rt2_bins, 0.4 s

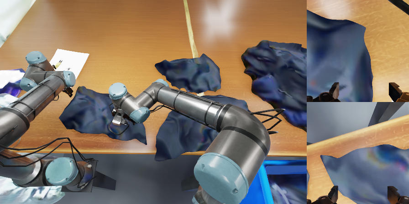R 278 122 152, 0 0 -100, 30 96 0, 87. L 459 533 152, 0 0 -100, 30 96 0, 88. Camera -100 -21 1004, 51 -1 -86, 1 -100 1

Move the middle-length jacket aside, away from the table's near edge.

0 128 128 128 128 128 128 0 128 128 128 128 128 128 0
